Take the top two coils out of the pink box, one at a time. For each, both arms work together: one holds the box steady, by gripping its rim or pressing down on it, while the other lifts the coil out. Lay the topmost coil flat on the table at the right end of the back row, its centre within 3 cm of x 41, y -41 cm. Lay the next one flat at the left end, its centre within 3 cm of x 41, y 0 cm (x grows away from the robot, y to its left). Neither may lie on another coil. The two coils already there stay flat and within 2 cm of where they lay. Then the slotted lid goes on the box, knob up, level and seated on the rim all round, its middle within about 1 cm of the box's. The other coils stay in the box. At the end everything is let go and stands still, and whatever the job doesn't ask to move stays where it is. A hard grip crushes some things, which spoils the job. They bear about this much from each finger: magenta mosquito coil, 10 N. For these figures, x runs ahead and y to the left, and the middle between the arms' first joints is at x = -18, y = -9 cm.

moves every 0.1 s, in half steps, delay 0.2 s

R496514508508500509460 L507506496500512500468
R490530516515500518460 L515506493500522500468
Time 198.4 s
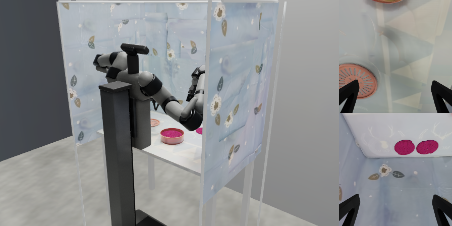C520 R549629648536582545423498564090e523624555 L469676723500600502437501423089e393589715

R486548524524502529460 L521514485498536501479
R483556530532502536475 L528516484500546500500
R481562534536502540491 L533516483500552500500e525488505
R481560534538502539500 L531518481500552500500e529488507
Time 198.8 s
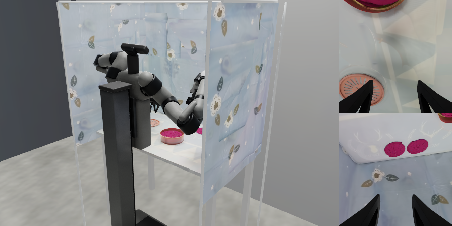C520 R547636652524580554425480563035e520629554 L472678721501600501423501436054e394590716

R483560535538502539500e451536489 L538514486502554499500
R480562535536502540500 L539512488503554497500
R473574536532500544500 L530520483501552502500
R468578540529496544500 L529522478500552503500
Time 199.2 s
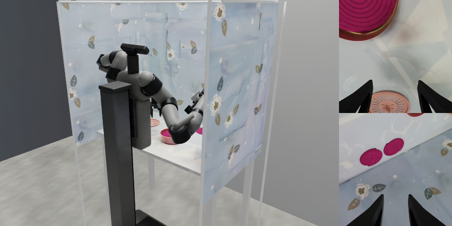C520 R545648660505567574437445554030e511639553 L479683718502600500405502468055e399589717

R465578548526490543500 L531520481498552501500
R463580552523486543500e527536532 L531520481500552500500
R454580560510474536500e565520550 L531522487501552502500
R450568568504464530500 L531524487500554500500
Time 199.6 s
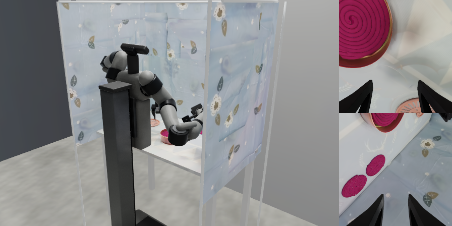C520 R537668669479548585460416537030e514641555 L485688713501600499400501508055e405593720

R454558567493456516500 L529526491502554499500
R455556564485454507500 L526530497502552499500
R462538561487456503500 L523532502500546497500
R468524561490460503500 L521530506500542497500
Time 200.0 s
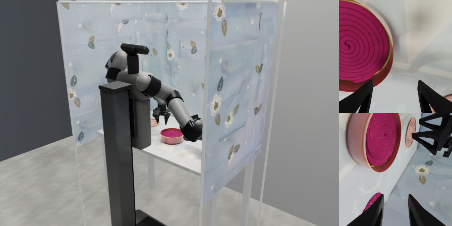C520 R526683679453545576468411533030e528642567 L488693712499600499409499540055e411597721

R480512551496474501500 L515522506502530499500
R482504538498482501500 L515512503500520497500
R489500517500490503500 L514502501500512497500
R492500506 L509498505
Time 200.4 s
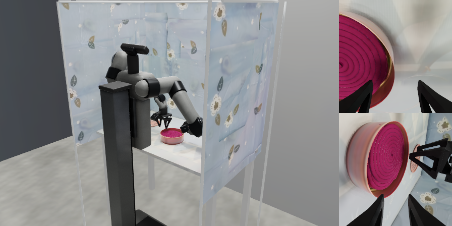C520 R520690688436549559464413532030e536645585 L490700712499600499422500562055e416601722

R494496502 L507494502
R496498501 L507494502
R494496502 L507494502
R494496502 L505494503
R496496501 L504496502
R496498501
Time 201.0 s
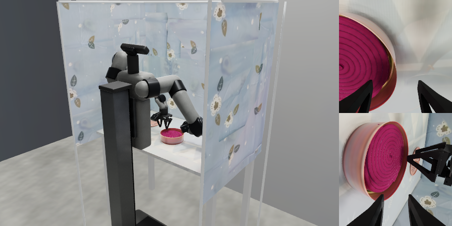C520 R519691689434548557463413531030e536646588 L490700712499600499424500564055e417602722

hold
hold
hold
hold
L497500497500500500510
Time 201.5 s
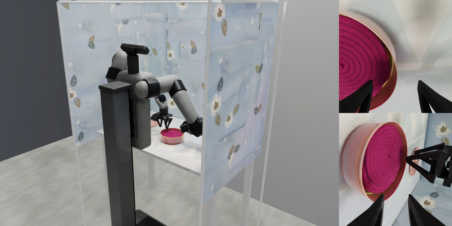C520 R519690689433548557463412531030e536646589 L490700712499600499424500565055e417602722

L493502495500500500510
L488504495500498500506
L491504495
L489508499
L487512497
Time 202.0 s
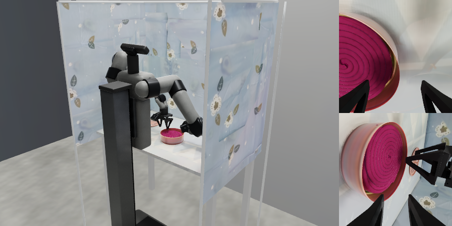C520 R519690689433548557463412531030e536646589 L491700712500600499424501565063e417602722

L486514496
L487516497
L489518496
L490518498
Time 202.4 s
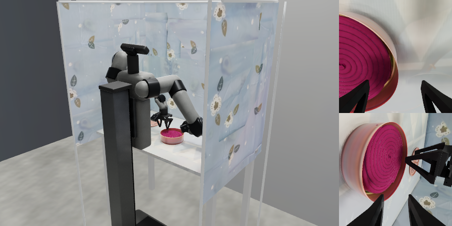C520 R519690689433548557463412531030e536646589 L490701712501600500424501565063e417602722

L490516498
L492514499
L492514496
L492514496
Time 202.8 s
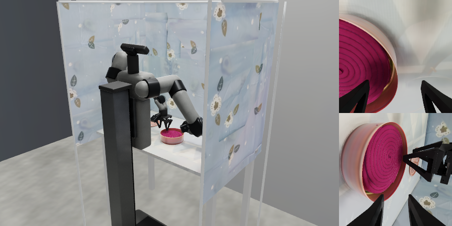C520 R519690689433548557463412531030e536646589 L490702712501600499424501565063e417603722

L493514498
L493512498
L493512498
L493512498
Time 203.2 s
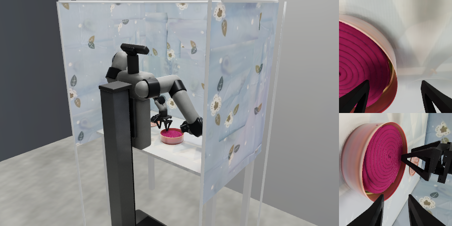C520 R519690689433548557463412531030e536646589 L490703712500600499424501565063e417604722

L493514498
L493514498
L493514498
L493512498
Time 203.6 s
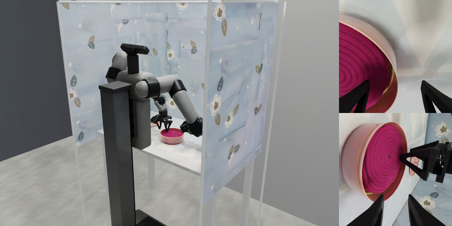C520 R519690689433548557463412531030e536646589 L490704712501600499424501565063e417604722

L493510498
L495508497
L493508498
L493508498
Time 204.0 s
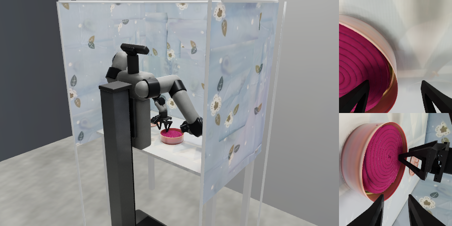C520 R519690689433548557463412531030e536646589 L490705712501600499424501565063e417605722

L493506498
L500500500
hold
L498498501
